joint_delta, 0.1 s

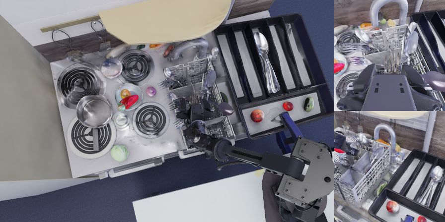R joints 47 22 35 -83 39 132, 304 171 162, 70 -19 -69, -27 -96 -1, 45. Camera 148 301 995, 19 -6 -98, -30 -95 0

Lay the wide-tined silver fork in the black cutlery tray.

R465539480475476513499
